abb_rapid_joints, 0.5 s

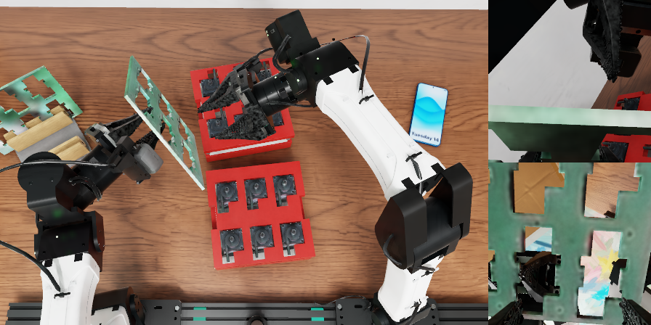R joints 26 113 103 -58 -68 56, 317 79 274, -29 89 -36, -44 -45 -77, 56. L joints 12 53 29 20 53 48, 306 173 307, 75 -66 -5, -49 -50 -72, 27. Camera 31 31 903, 32 0 -95, -1 -100 0
T_ROB_R: MoveAbsJ [26.2,113.5,102.9,-58.1,-68.4,56.3], vmax, fine, tool0;
T_ROB_R: g_MoveTo 55.7;
T_ROB_L: MoveAbsJ [11.8,52.8,29.4,20.0,53.0,48.0], vmax, fine, tool0;
T_ROB_L: g_MoveTo 27.2;

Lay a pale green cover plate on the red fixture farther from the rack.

T_ROB_R: MoveAbsJ [27.4,113.7,101.3,-55.7,-69.0,59.0], vmax, fine, tool0;
T_ROB_R: g_MoveTo 54.8;
T_ROB_L: MoveAbsJ [10.5,51.6,28.9,20.8,54.5,48.5], vmax, fine, tool0;
T_ROB_L: g_MoveTo 0.0;
